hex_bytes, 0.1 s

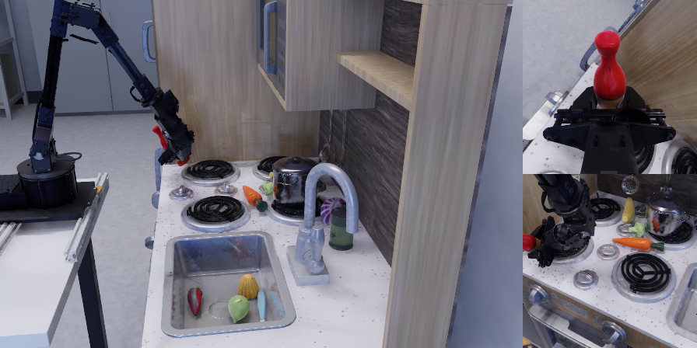R -192 400 1062, -13 61 78, 69 -51 51, 33. Camera 457, 0 39 92, 100 0 0

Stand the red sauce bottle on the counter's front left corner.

80D80780E806819A82FFF
